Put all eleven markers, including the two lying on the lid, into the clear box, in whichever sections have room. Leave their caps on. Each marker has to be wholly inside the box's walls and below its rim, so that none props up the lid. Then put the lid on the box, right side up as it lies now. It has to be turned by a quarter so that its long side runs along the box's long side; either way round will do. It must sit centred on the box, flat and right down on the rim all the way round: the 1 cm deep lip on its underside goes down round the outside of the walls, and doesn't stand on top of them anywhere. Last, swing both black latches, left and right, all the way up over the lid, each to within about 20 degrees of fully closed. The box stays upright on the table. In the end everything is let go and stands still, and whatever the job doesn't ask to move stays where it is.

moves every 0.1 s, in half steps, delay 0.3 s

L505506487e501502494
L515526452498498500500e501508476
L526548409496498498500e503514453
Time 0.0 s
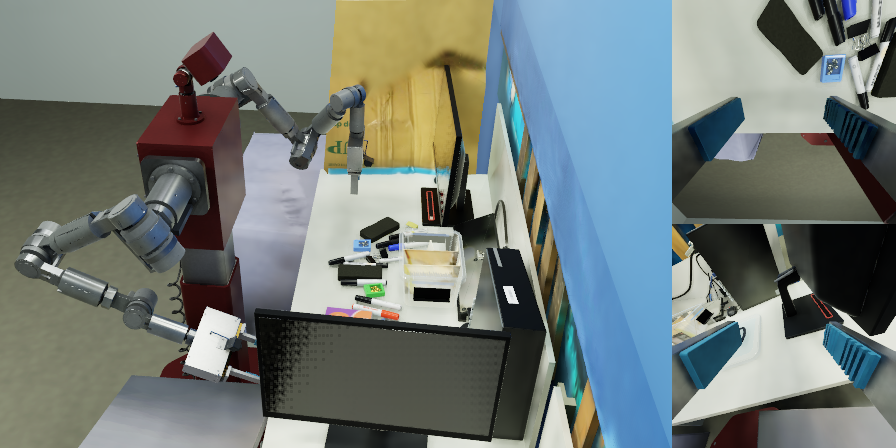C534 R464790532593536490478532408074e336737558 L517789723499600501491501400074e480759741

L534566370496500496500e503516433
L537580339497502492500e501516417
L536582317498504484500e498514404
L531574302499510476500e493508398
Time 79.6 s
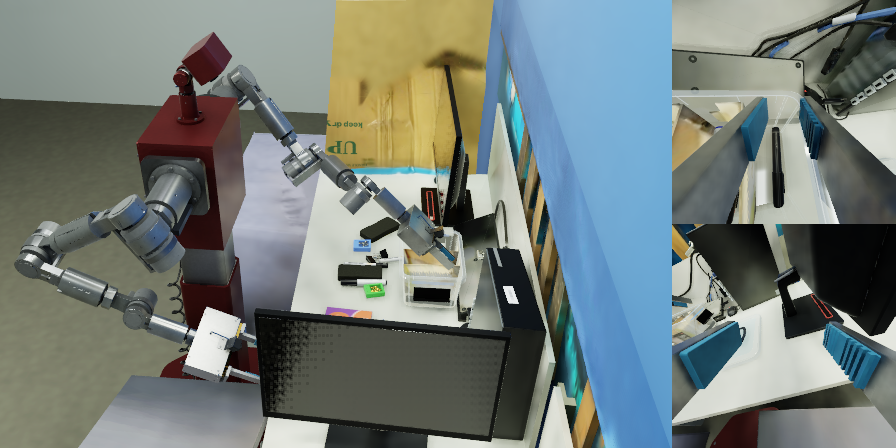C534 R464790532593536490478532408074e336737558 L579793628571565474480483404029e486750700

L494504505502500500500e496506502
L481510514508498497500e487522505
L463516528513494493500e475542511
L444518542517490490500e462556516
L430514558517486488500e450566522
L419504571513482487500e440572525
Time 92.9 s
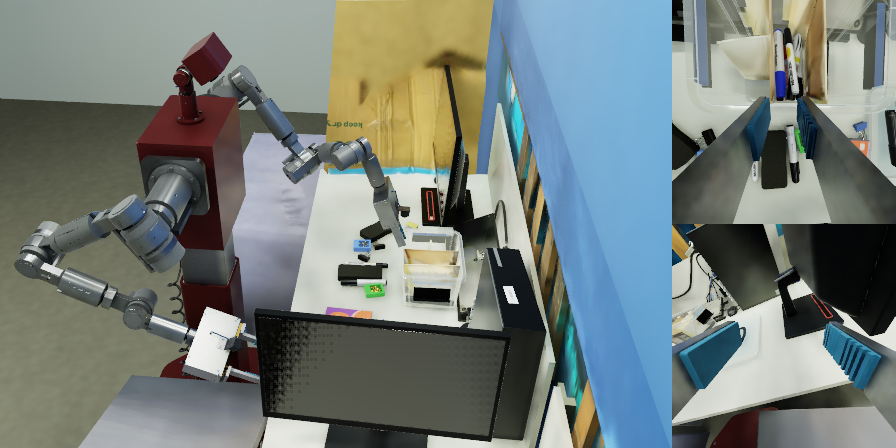C534 R464790532593536490478532408074e336737558 L544794658531594488491490401024e485754708

hold
hold
hold
L502532514504498500500e491514513
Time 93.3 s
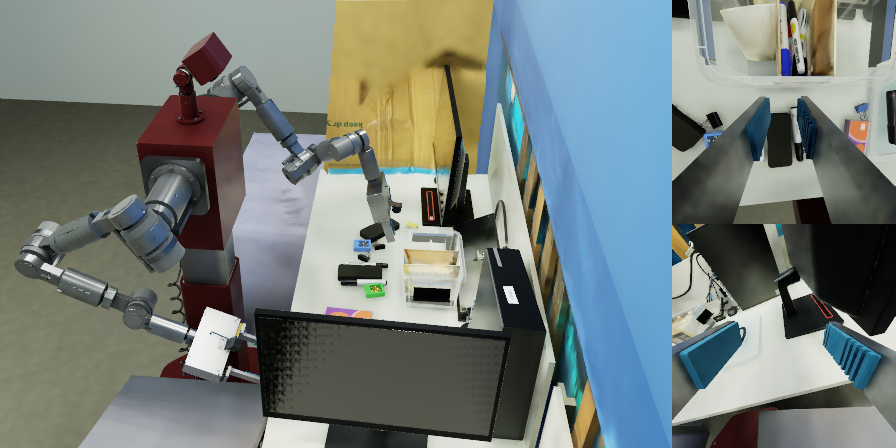C534 R464790532593536490478532408074e336737558 L541794659528595487491490401024e483758711

L501604546512494497500e470546541
L492654571517494494500e453566563
L482630560515498494500e458552555
L487558526508500497500e479522524
L496512504
hold
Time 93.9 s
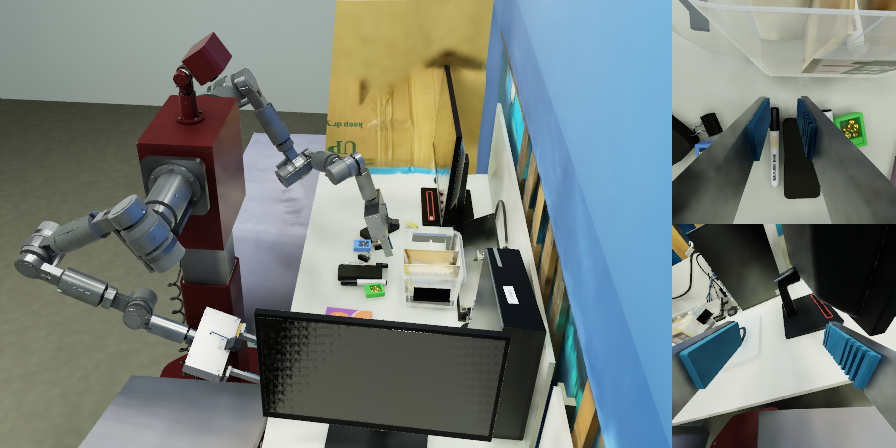C534 R464790532593536490478532408074e336737558 L539818671532595498494500400024e479764718

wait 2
L502512498
L506522497498502502500
L506522497
L506520499
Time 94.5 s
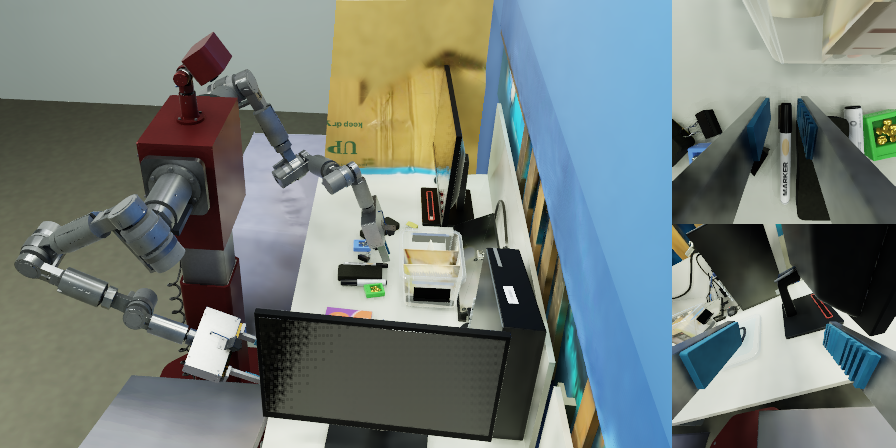C534 R464790532593536490478532408074e336737558 L540820671532595498494500400024e477767720

L506518499
L506518499
L506516499
L504512500
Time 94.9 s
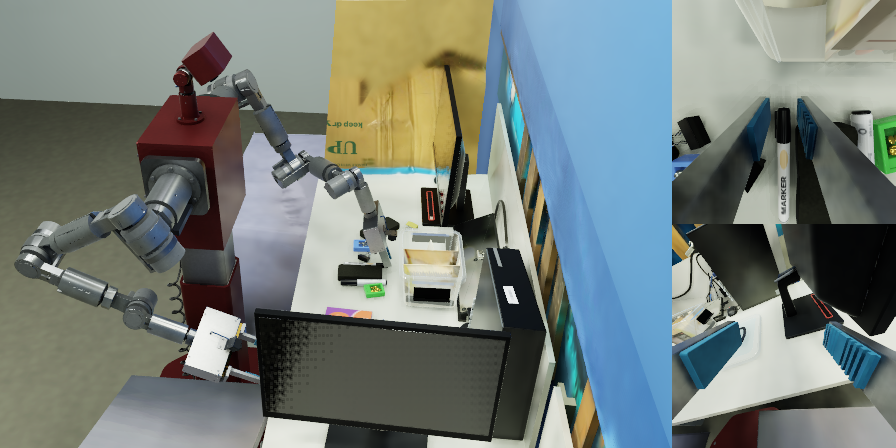C534 R464790532593536490478532408074e336737558 L541825671531595497493499400024e476767720

L498506500
L490504501
L488504501
L490502501
